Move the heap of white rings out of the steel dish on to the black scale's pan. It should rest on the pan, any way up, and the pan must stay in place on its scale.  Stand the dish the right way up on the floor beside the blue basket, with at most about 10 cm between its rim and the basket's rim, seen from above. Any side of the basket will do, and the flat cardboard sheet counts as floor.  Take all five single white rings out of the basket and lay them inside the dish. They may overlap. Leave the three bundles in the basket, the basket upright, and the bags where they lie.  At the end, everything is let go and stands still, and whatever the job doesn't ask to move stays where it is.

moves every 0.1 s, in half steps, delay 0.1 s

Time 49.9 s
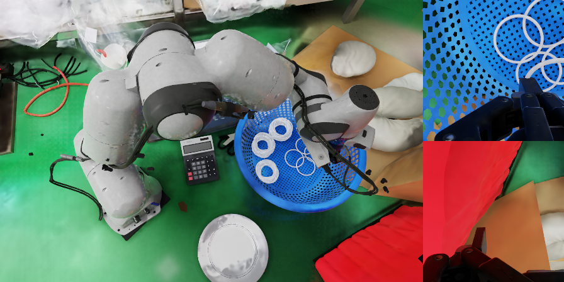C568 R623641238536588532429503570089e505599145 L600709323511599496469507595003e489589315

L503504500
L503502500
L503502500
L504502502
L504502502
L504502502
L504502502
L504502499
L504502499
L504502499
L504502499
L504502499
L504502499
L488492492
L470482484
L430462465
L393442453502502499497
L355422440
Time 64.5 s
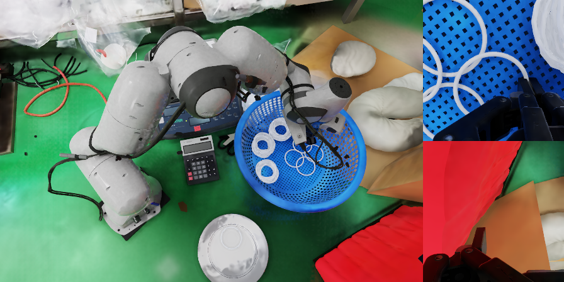C568 R623641238536588532429503570089e505599145 L593735350498600500475499597006e497604331

L519484494500502497494
L515446490499502498494
L509408489
L493380480
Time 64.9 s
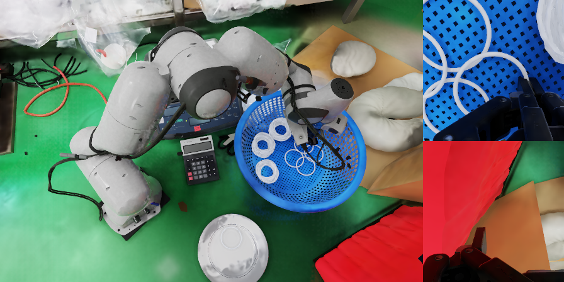C568 R623641238536588532429503570089e505599145 L594735349499600501475499597006e497604331

L475364468
L464376465
L456396464
L458434476
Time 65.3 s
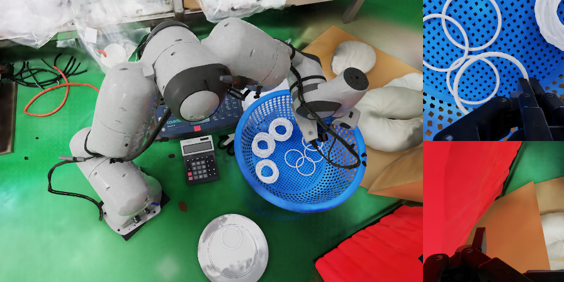C568 R623641238536588532429503570089e505599145 L596717346501600502474499596006e492596326

L464464483495504504494
L470484489494504502494
L477492491494504502494
L482490492494504502494
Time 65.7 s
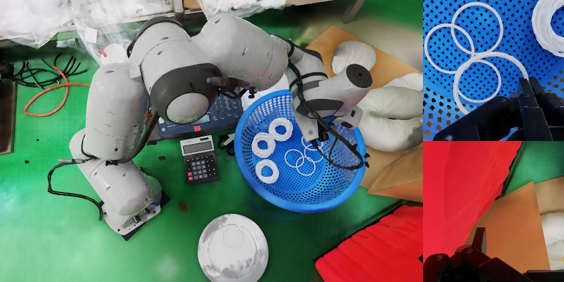C568 R623641238536588532429503570089e505599145 L593712344500600502474498596006e489592323

L485486492496504501494
L488486495
L489488496
L492492497
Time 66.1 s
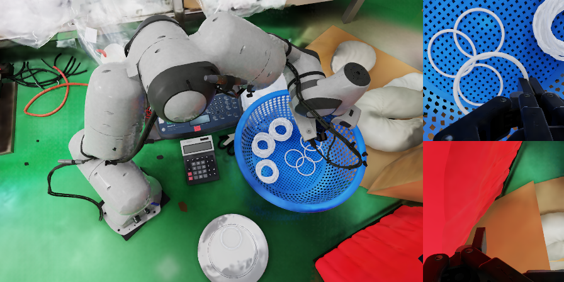C568 R623641238536588532429503570089e505599145 L592711344500600500475500597006e487591324

L496496498
hold
hold
hold
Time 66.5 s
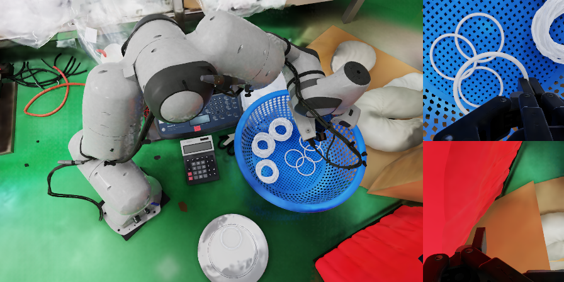C568 R623641238536588532429503570089e505599145 L591710343500600500476500597006e486590323

L503502500
L503502500
L503502500
L503502500
L503502500
L503502500
L503502500
L503502500
L503502500
L503502500
L503502500
L503502500
L493494485
L481486469
L455466430
L430446401
L407426377
L390414367506496498494
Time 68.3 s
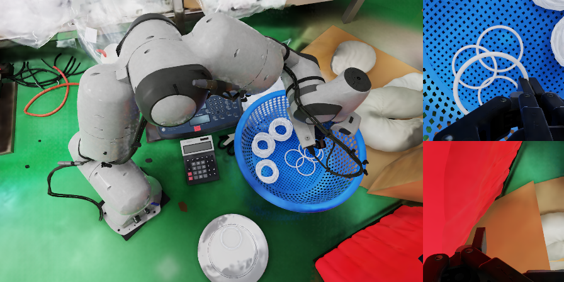C568 R623641238536588532429503570089e505599145 L587708333499600497476503597006e483587319

L378416365509496498494
L371422366509496498494
L368438366510496499494
L368450366511496498494
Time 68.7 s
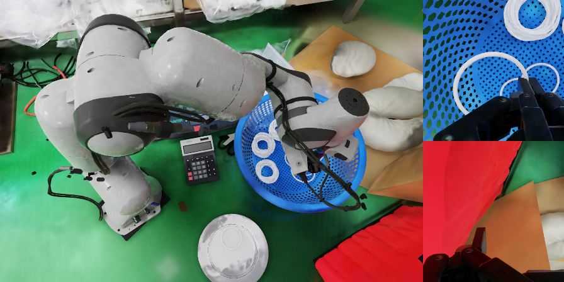C568 R623641238536588532429503570089e505599145 L576698312499600495477504597006e471577305

L372464365511496498494
L375474365510496496494
L378488365510496496494
L380500368509496495494
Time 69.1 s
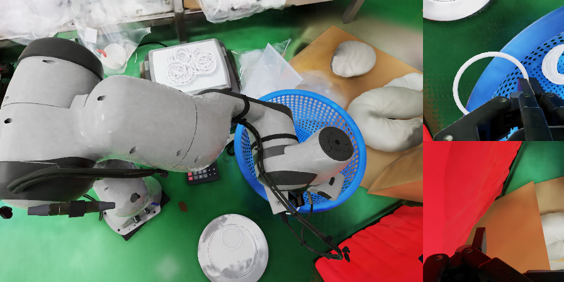C568 R623641238536588532429503570089e505599145 L557693285498600496477504597006e453573286

L390530376509496495494
L398558385510496494494
L419594404509496492494
L436622418508496491494
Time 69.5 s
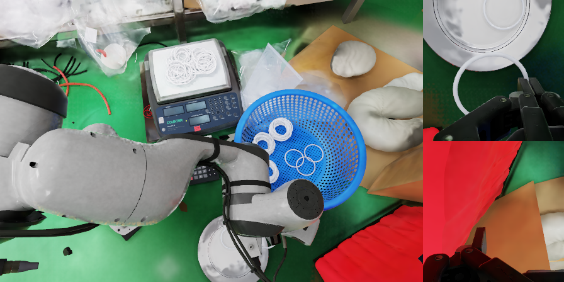C568 R623641238536588532429503570089e505599145 L540699264496600498477501597006e442573277

L455630436503496492494
L467630441500496494494
L486618456
L498604462493498498494
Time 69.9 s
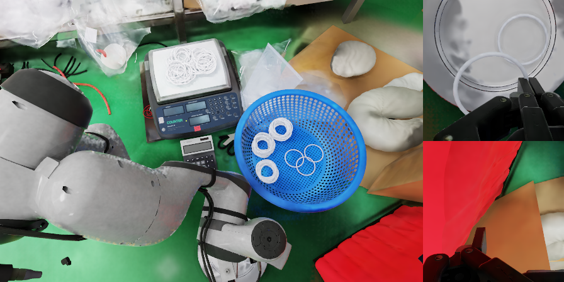C568 R623641238536588532429503570089e505599145 L531717255499600504476495597006e449574278

L508582461487498498494
L511566461483496499494
L512550465484496500494
L515538468489496499494
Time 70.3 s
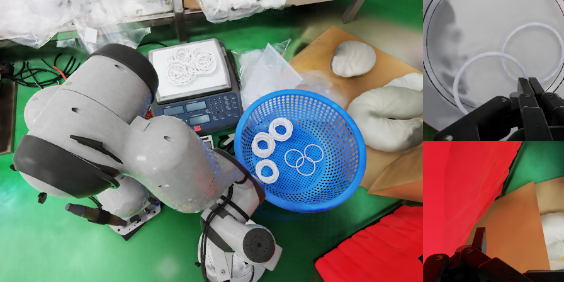C568 R623641238536588532429503570089e505599145 L529730255499600504476496597006e468576291

L518520469492498497494
L518508471495500494494
L517498474496500493494
L519494479498500491494
